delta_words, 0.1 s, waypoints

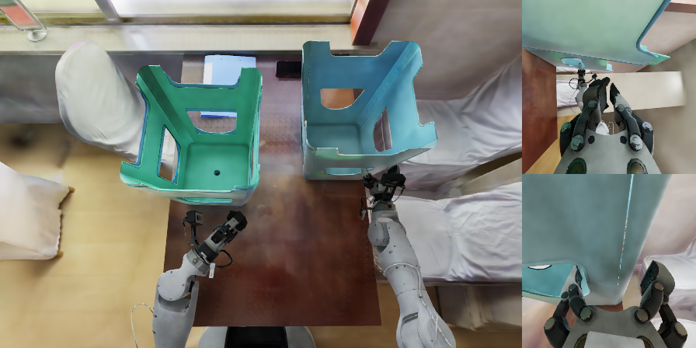R 414 1011 368, 0 0 100, 99 12 0, 109. L -60 848 152, 67 -12 73, -12 -99 -5, 0. Camera 1205, 0 95 31, 100 0 0

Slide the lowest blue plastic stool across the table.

R right 1 away 5 tipaway 0 close 40 L near 1
